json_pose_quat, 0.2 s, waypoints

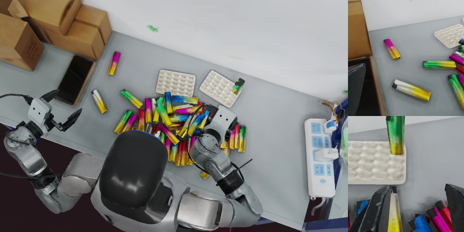R 307 -139 82, 84 -21 -50, -24 -97 0, 42. L 167 289 170, 90 -35 -25, -35 -94 4, 82. Camera -75 -104 1261, 27 9 -96, 33 -94 0
{"right": {"position": [0.307, -0.139, 0.082], "rotation": [0.062, 0.861, -0.106, 0.494], "gripper": 0.042}, "left": {"position": [0.167, 0.289, 0.170], "rotation": [0.124, 0.781, -0.129, 0.599], "gripper": 0.082}}

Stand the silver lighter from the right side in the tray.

{"right": {"position": [0.237, -0.143, 0.071], "rotation": [0.022, 0.920, -0.133, 0.367]}, "left": {"position": [0.168, 0.289, 0.170]}}
